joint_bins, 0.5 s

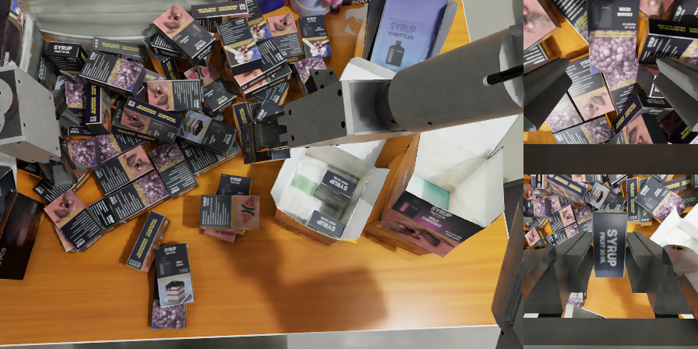R joints 147 -95 -76 -82 13 117 13, 533 -117 261, 22 36 -90, 18 -93 -33, 25. L joints 29 92 -51 -51 -33 94 -151, 584 195 101, 12 2 -99, 98 19 12, 67. Camera 353 -82 728, 28 -3 -96, -2 -100 2

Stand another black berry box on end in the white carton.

156 130 125 198 73 132 213 60 128 128 128 128 128 128 128 235
